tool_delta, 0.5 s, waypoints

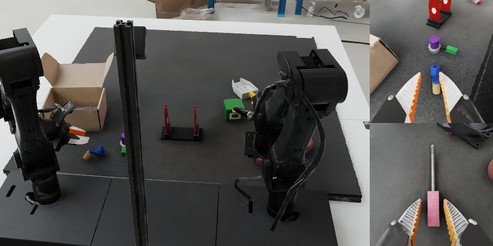R 214 795 945, 3 86 51, 100 1 -8, 36. L -283 735 953, 73 53 43, 48 4 -88, 28. Camera 813, 0 59 81, 100 0 0

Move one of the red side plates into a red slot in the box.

R510500470500498500501 L501504514503485497501
